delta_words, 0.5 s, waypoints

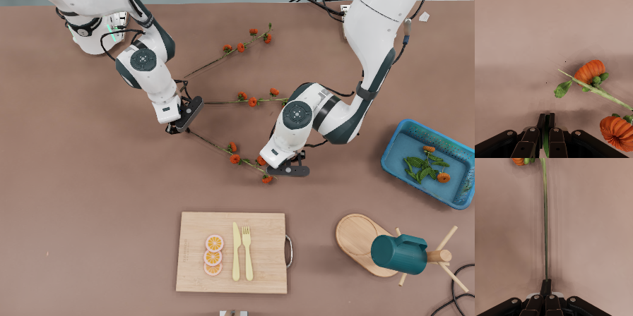R -204 1045 484, 16 98 -11, -54 0 -84, 1. L 124 1036 358, 0 100 2, -100 0 4, 9. Camera 1059, -2 94 34, 100 2 0

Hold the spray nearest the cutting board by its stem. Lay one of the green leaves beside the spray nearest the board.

R right 0 close 1 L left 6 down 6 near 9 tipnear 1 close 9
